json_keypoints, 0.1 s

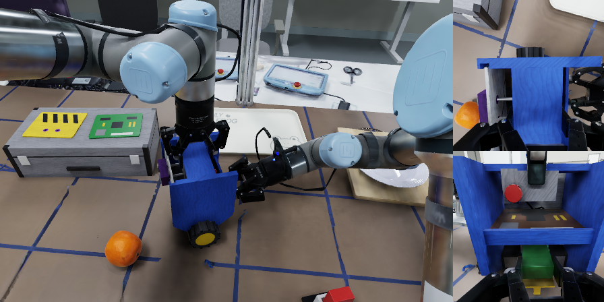R 476 49 77, -33 90 -27, 94 34 1, 45. L 453 110 189, -1 1 -100, 33 -94 -2, 61. Camera -30 24 642, 76 3 -65, 7 -100 4
{"right": {"points": [515.7, -59.8, 109.1, 445.8, 37.7, 76.6, 506.5, 60.0, 77.1]}, "left": {"points": [453.6, 108.7, 308.9, 466.3, 71.9, 188.2, 439.2, 148.7, 189.5]}}

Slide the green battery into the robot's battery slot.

{"right": {"points": [512.5, -49.9, 107.3, 461.1, 54.9, 76.8, 484.4, 63.4, 77.1]}, "left": {"points": [453.6, 108.7, 308.9, 459.6, 91.0, 188.6, 445.9, 129.7, 189.2]}}
